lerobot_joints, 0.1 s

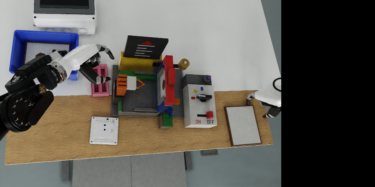R joints 49 -57 -7 80 -93 5 1, 326 -353 20, -53 30 -79, 74 63 -26, 60, tips -115 104 153, -126 181 163, -106 114 121, -122 112 104, -143 110 95. L joints -43 33 -11 -56 63 1 -27, 433 170 117, -17 -92 -35, 98 -19 3, 58, tips 47 100 186, 50 191 196, 52 125 145, 71 129 131, 93 133 126. Camera 153 203 774, 29 -17 -94, -4 -98 17
{"right_j1.pos": 48.6, "right_j2.pos": -56.9, "right_j3.pos": -7.4, "right_j4.pos": 80.0, "right_j5.pos": -93.5, "right_j6.pos": 5.1, "right_j7.pos": 0.7, "right_grip.pos": 65, "right_thumb_x.pos": -115.3, "right_thumb_y.pos": 103.7, "right_thumb_z.pos": 152.6, "right_index_x.pos": -125.9, "right_index_y.pos": 181.4, "right_index_z.pos": 162.5, "right_middle_x.pos": -106.3, "right_middle_y.pos": 114.1, "right_middle_z.pos": 121.0, "right_ring_x.pos": -122.1, "right_ring_y.pos": 112.1, "right_ring_z.pos": 104.3, "right_little_x.pos": -143.5, "right_little_y.pos": 110.1, "right_little_z.pos": 95.4, "left_j1.pos": -43.0, "left_j2.pos": 32.8, "left_j3.pos": -10.6, "left_j4.pos": -56.3, "left_j5.pos": 62.9, "left_j6.pos": 1.2, "left_j7.pos": -26.7, "left_grip.pos": 61, "left_thumb_x.pos": 47.1, "left_thumb_y.pos": 100.0, "left_thumb_z.pos": 186.4, "left_index_x.pos": 49.7, "left_index_y.pos": 190.7, "left_index_z.pos": 196.1, "left_middle_x.pos": 52.3, "left_middle_y.pos": 124.7, "left_middle_z.pos": 144.6, "left_ring_x.pos": 70.6, "left_ring_y.pos": 129.5, "left_ring_z.pos": 131.2, "left_little_x.pos": 92.7, "left_little_y.pos": 133.2, "left_little_z.pos": 125.8}

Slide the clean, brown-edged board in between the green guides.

{"right_j1.pos": 47.2, "right_j2.pos": -59.6, "right_j3.pos": -8.0, "right_j4.pos": 83.3, "right_j5.pos": -94.3, "right_j6.pos": 3.3, "right_j7.pos": -0.2, "right_grip.pos": 70, "right_thumb_x.pos": -115.0, "right_thumb_y.pos": 104.5, "right_thumb_z.pos": 152.6, "right_index_x.pos": -125.9, "right_index_y.pos": 181.3, "right_index_z.pos": 162.5, "right_middle_x.pos": -106.3, "right_middle_y.pos": 114.1, "right_middle_z.pos": 121.0, "right_ring_x.pos": -122.0, "right_ring_y.pos": 112.1, "right_ring_z.pos": 104.2, "right_little_x.pos": -143.4, "right_little_y.pos": 110.1, "right_little_z.pos": 95.4, "left_j1.pos": -43.0, "left_j2.pos": 38.8, "left_j3.pos": -8.4, "left_j4.pos": -64.7, "left_j5.pos": 68.8, "left_j6.pos": 0.9, "left_j7.pos": -22.6, "left_grip.pos": 67, "left_thumb_x.pos": 47.1, "left_thumb_y.pos": 100.6, "left_thumb_z.pos": 186.4, "left_index_x.pos": 49.8, "left_index_y.pos": 190.1, "left_index_z.pos": 196.3, "left_middle_x.pos": 52.3, "left_middle_y.pos": 124.7, "left_middle_z.pos": 144.6, "left_ring_x.pos": 70.6, "left_ring_y.pos": 129.5, "left_ring_z.pos": 131.2, "left_little_x.pos": 92.7, "left_little_y.pos": 133.2, "left_little_z.pos": 125.8}
